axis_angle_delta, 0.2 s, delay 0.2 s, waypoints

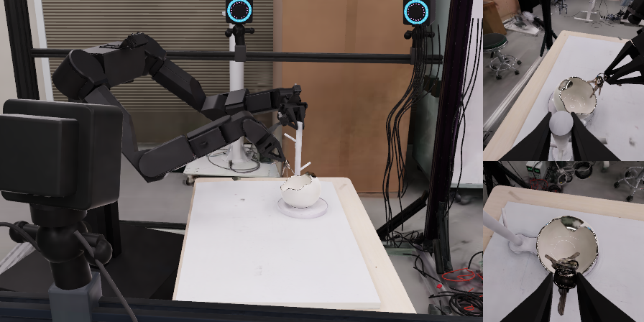R 602 5 201, 58 35 -74, 50 -86 -1, 25. L 620 170 261, 53 -74 -41, -81 -58 1, 20. Camera 1081 -1664 819, -32 88 -34, 94 34 0

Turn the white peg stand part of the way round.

right position: 0.0 0.0 -0.1; rotation: -0.73 -0.39 0.56 0.7; gripper: 2.1
left position: -0.1 -0.3 -0.2; rotation: 0.17 0.50 0.85 0.7; gripper: 0.0
